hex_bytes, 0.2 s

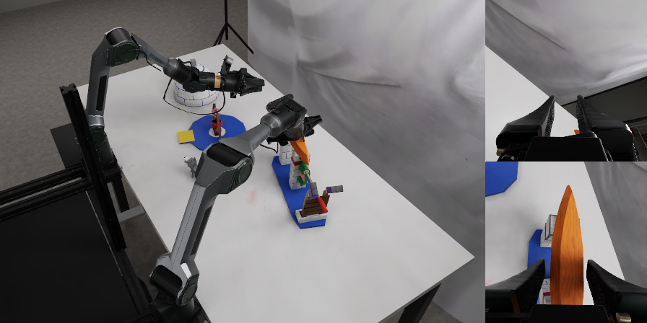R 152 844 999, 17 82 55, 93 -32 20, 53. L 49 805 1215, 97 18 14, 22 -87 -44, 28. Camera 1009, 0 69 73, 100 0 0

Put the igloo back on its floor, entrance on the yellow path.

8008047E780080080071FA486D472A9B2955964B48
